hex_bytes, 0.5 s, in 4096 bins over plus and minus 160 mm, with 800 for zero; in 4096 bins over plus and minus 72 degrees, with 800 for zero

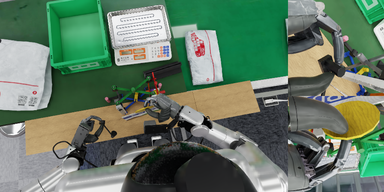R 6 715 108, -67 74 -9, -31 -17 94, 3, tips 60 147 90, 64 134 128, 26 100 80, 23 99 84, 8 124 87. L -190 804 60, 85 30 42, 48 -14 -87, 13, tips 37 -137 102, 22 -132 143, -11 -109 87, -17 -111 85, -26 -133 88. Camera 1008, 0 98 22, 100 0 0

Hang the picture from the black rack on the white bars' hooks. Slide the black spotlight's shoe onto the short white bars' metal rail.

84B8D48907EB7E7826FFF8008008008008008008008008008008008008008008008AE8C88C78708B572DFFF800800800800800800800800800800800800800800800
